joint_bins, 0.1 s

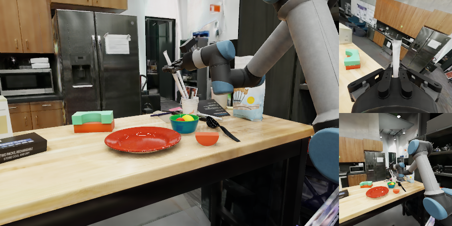R joints -200 -63 105 -206 -61 -32, 761 -7 243, 95 17 -25, 26 -89 38, 11. Camera -35 723 292, 71 -66 -23, -68 -73 -1

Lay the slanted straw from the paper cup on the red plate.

129 127 127 130 127 128 34
